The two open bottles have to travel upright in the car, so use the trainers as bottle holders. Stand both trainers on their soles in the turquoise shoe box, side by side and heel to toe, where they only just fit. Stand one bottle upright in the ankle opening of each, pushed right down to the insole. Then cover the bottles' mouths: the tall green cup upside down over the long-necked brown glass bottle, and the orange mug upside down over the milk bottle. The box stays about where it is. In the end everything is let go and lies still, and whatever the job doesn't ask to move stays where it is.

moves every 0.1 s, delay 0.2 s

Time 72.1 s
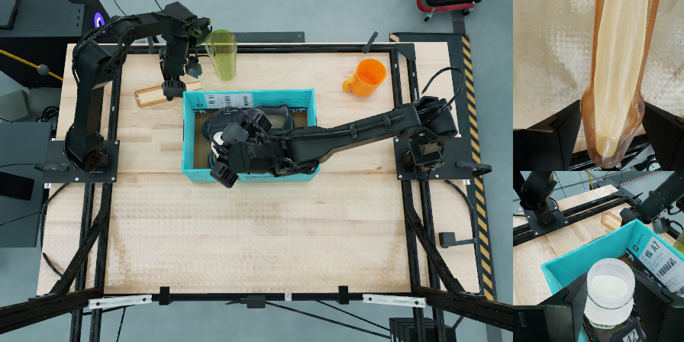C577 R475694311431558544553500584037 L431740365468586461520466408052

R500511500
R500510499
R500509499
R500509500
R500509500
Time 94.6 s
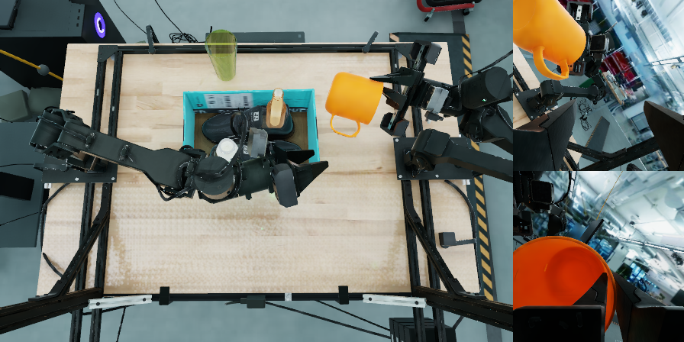C577 R550648326404475512525441577004 L525646288596503528518418446063

R499489490505496504496
R499488489505496504496
R498489489506496504496
R498489489505496504496
R499489490505496505496
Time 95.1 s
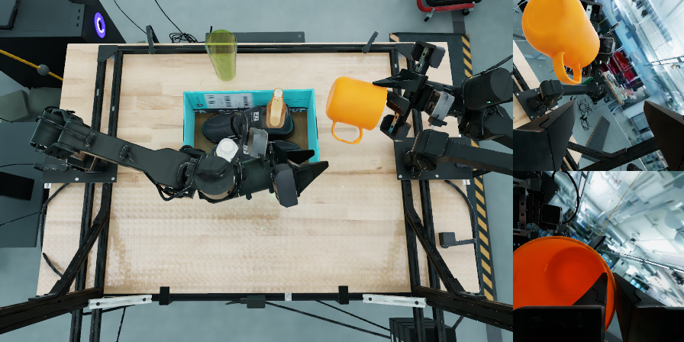C577 R549642320405467501523435572004 L525646288596503528519418446063

R499490490505496505496
R499491491505497504496
R499492491504497503496
R500492492504497503496
R500493493503498503496
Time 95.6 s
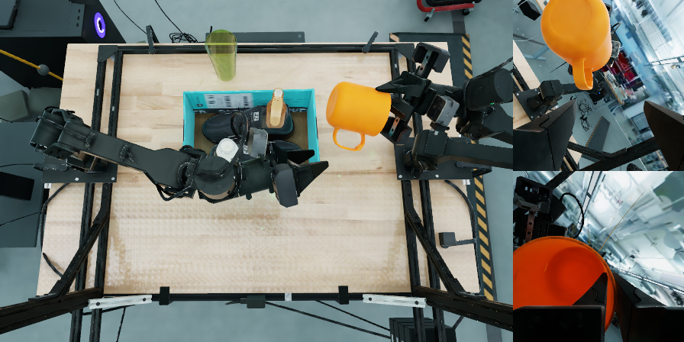C577 R548638315408461492524431568004 L525646288596503528519418446063

R499495494502498502496
R499495495502498502496
R500495496503499502496
R500495495503498502496
R500495495502498502496
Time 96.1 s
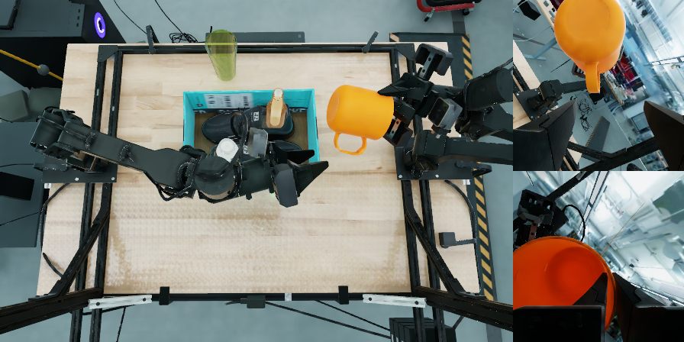C577 R548635312410458488524429566004 L525646288596503528519418446063

R500495495502498502496
R499496496
R499497497502500501496
R499497497502499502496
R500497497
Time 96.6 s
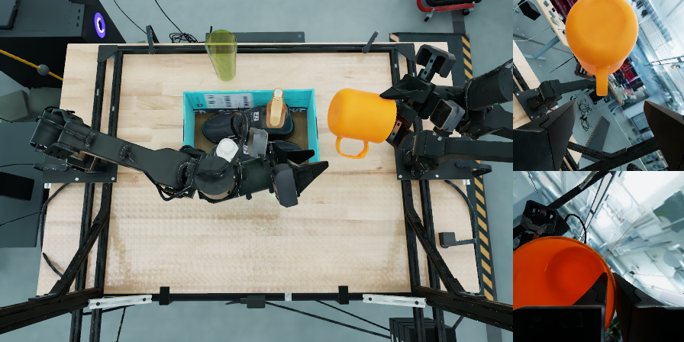C577 R548633310412456484524428565004 L525646288596503528519418446063

R500497497501499501496
R499497496502499501496
R499497497502499502496
R500496496
R500496496501499502496
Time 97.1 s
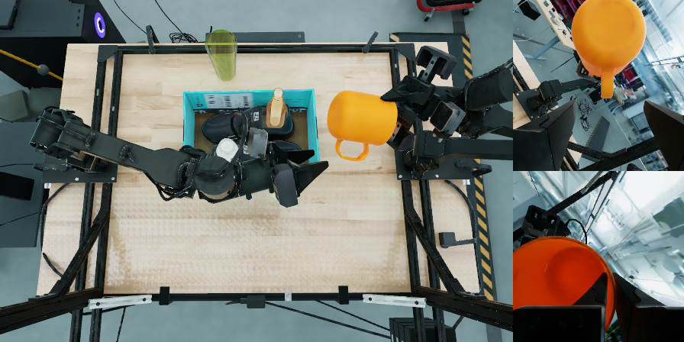C577 R548632308413454481525426563004 L525646288596503528519418446063

R499497498
hold
hold
hold
hold
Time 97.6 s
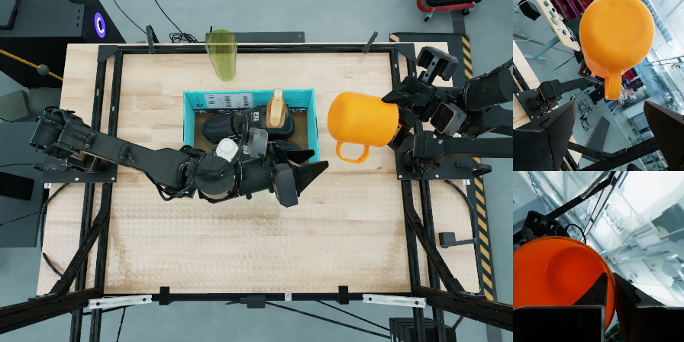C577 R548630307414453479525426563004 L525646288596503528519418446063

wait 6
L503499501
L511496501500499501500
L521495503500498502500
L527496504500498503500
L527499505500499503500
L522500505500499503500
L514500503
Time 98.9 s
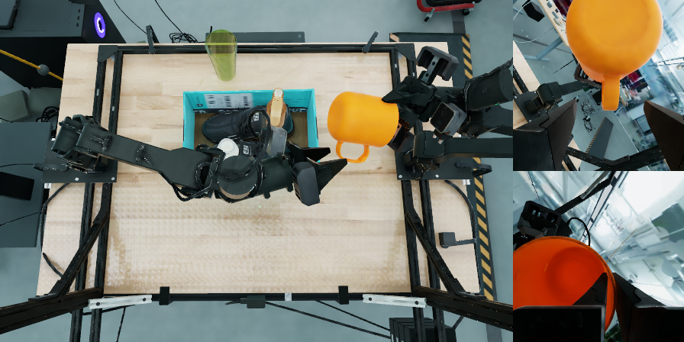C577 R548630307414453479525426563004 L534645289595506530522419446063

L506500501
hold
hold
hold
hold
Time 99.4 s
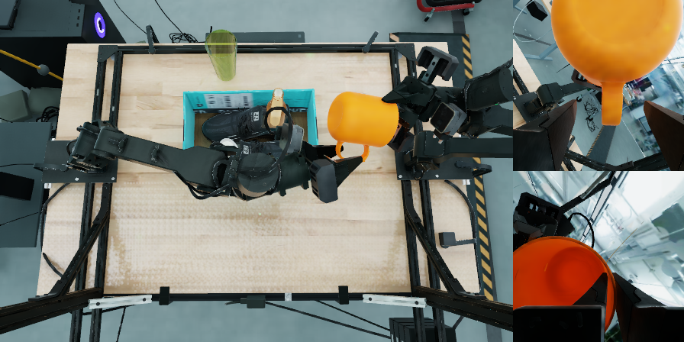C577 R548630307414453479525426563004 L539646290595508530524420446063

L500500500500500500460
L500500501500500500460
L500500500500500500460
L500500500500500500470
L500499500500500500482
L500500500500500500487
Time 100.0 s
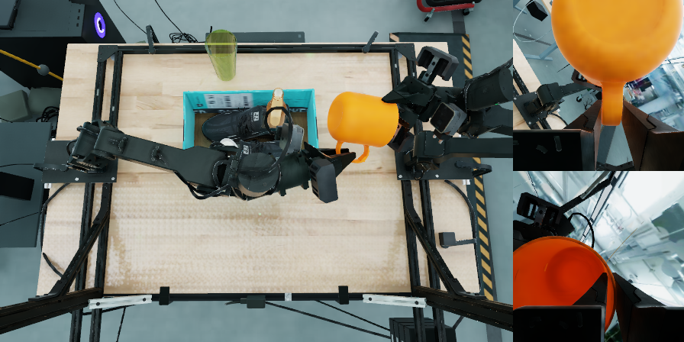C577 R548630307414453479525426563004 L539646290595509530525420446014

L500499500500500500487
L500501500500500500487
hold
hold
hold
hold
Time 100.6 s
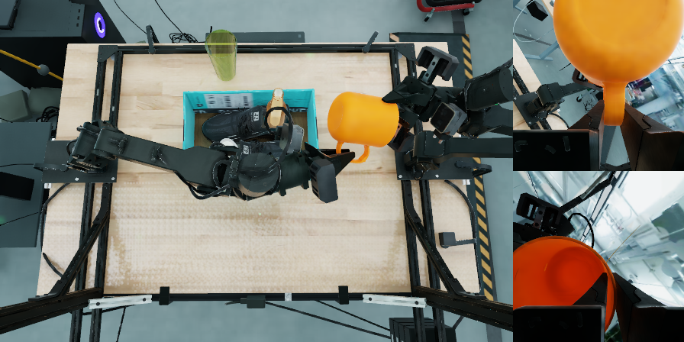C577 R548630307414453479525426563004 L539646290595509530524420446013

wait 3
R501500500501499500530
R501500500501499500530
R500499499501500500522
R499500499500500500505
hold
hold
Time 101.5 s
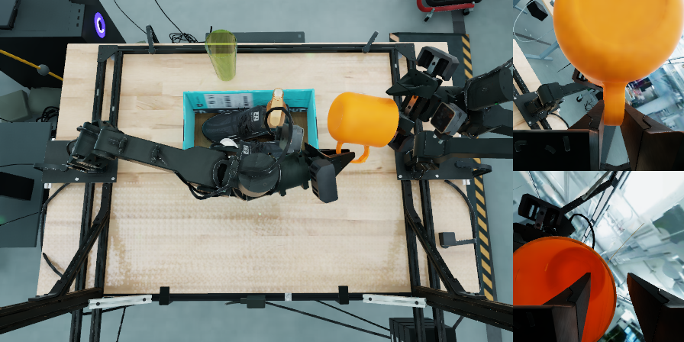C577 R548630307414453479525426562033 L539646290595509530525420446013

hold
hold
hold
hold
hold
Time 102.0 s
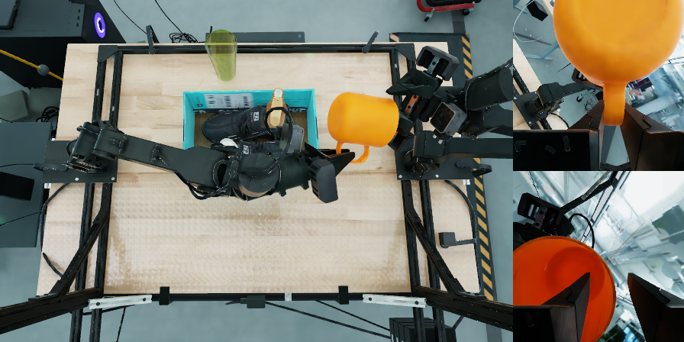C577 R548630307414453479525426562034 L539646290595509530525420446013

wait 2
R504502501
R508503501
R509504500
R508503500499500499500
R508503500
R507503500
R505501500
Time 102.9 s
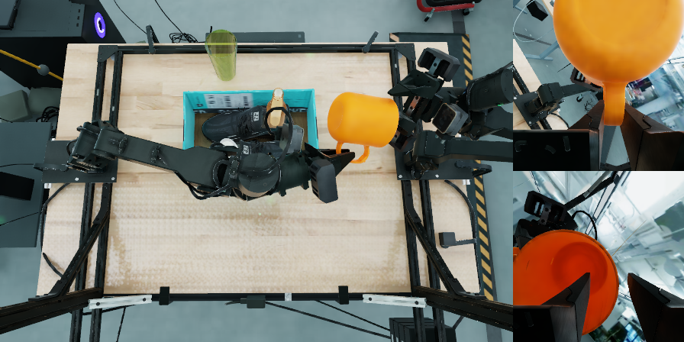C577 R552632307414454479525426562034 L539646290595509530525420446013

R504501500
R505501500
R505502500
R505501499
R505501499
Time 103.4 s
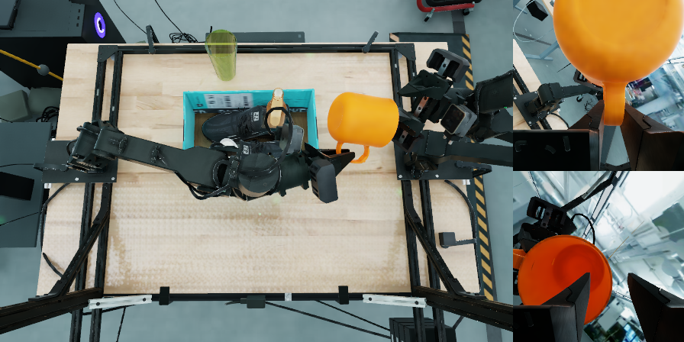C577 R554633307414454479525426562034 L539646290595509530525420446013

R504501500
R504501500
R504501500
R505501500
R505501500
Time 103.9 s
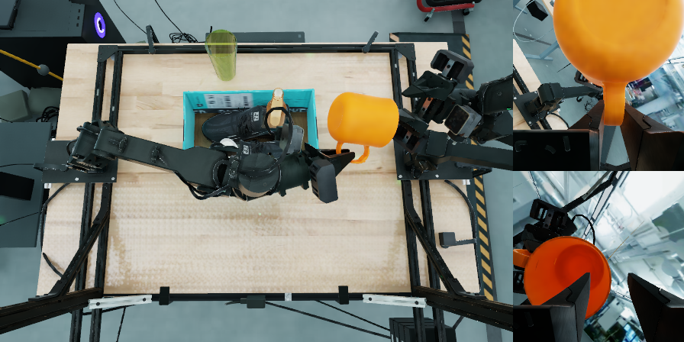C577 R556634307414454479525426562034 L539646290595509530525420446013

R505501499
R505501500
R503501500
hold
hold
